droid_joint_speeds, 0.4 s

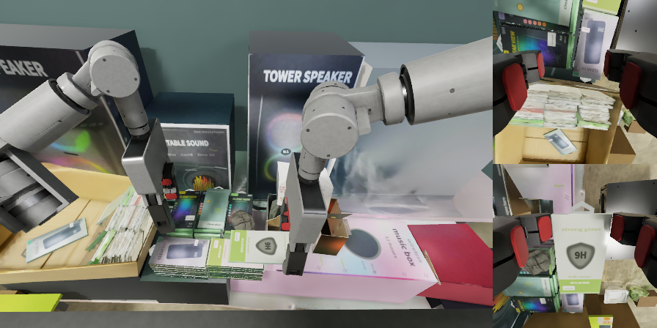R joints 20 94 148 81 118 -63 -14, 433 -135 208, 0 -1 -100, -100 7 0, 82. L joints -158 -91 144 -76 -58 116 20, 539 228 230, -2 -2 -100, -100 -7 2, 106. Torso joints 553. Base. Camera 133 1 803, 74 -2 -67, -1 -100 2

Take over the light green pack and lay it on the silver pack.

[0.00, 0.00, 0.00, 0.00, 0.00, 0.00, 0.00, 0.34, -0.05, -0.75, 0.34, -0.07, -0.11, 0.04, -0.40, 0.00, 0.000, 0.000, 0.000, -0.004]
